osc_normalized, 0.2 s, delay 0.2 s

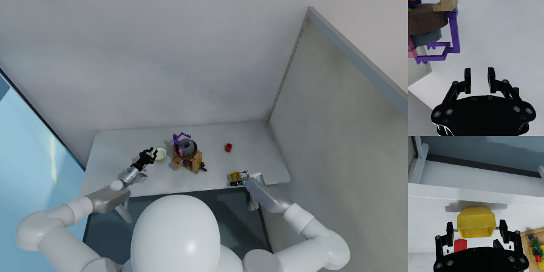R 489 -272 51, 47 16 -87, -32 95 0, 69. L 608 194 193, 84 -55 0, 55 84 0, 23. Camera -57 -51 1142, 63 -3 -78, -3 -100 1

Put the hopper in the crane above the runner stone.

[0.007, 0.006, -0.016, 0.000, 0.000, 0.000, -0.88, 0.000, 0.000, 0.000, 0.000, 0.000, 0.000, 0.34]
